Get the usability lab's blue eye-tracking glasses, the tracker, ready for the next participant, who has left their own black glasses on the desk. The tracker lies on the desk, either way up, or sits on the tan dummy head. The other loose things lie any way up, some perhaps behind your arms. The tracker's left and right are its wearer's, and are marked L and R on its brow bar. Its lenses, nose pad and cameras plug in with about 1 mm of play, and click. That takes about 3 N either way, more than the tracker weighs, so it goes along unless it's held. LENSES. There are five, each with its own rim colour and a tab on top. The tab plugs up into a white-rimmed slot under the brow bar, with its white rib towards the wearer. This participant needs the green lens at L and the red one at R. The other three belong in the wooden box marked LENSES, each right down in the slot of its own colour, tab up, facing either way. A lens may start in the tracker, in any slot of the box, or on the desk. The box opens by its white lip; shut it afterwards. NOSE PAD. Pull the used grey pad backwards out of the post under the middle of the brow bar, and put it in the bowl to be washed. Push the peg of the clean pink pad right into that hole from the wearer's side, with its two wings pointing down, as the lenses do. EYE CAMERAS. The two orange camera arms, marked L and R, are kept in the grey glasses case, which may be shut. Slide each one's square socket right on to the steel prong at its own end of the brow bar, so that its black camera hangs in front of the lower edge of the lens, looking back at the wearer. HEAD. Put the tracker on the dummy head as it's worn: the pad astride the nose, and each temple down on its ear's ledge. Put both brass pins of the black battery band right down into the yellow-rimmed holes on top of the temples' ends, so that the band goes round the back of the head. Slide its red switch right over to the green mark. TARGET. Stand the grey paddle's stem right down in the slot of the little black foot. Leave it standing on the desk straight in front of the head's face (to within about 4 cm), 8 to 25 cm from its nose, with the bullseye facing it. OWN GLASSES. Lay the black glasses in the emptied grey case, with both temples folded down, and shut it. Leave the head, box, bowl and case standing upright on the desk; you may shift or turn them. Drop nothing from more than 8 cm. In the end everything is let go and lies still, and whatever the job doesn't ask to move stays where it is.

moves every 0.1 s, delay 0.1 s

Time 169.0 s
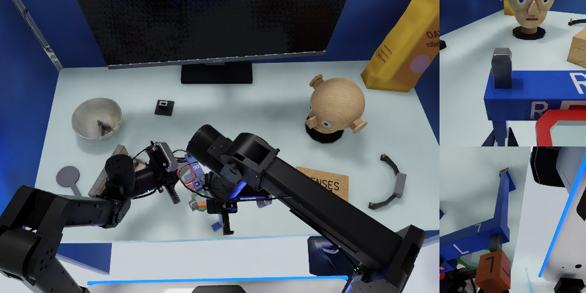C562 R495666303474597499508501400012 L483689338584523548550500413008

hold
R500504501502500500490
R500507502
R500505502
R500505502
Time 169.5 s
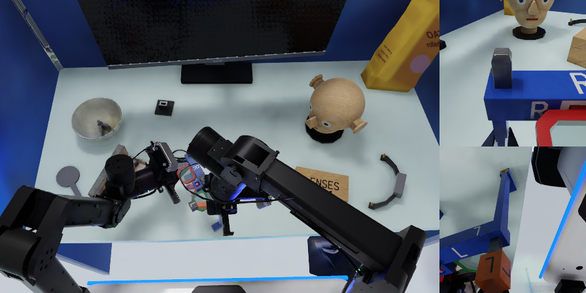C562 R495668303474596499509502400012 L483689338584523548550500413008

R501507502
R501505502
R500505501
R500506501
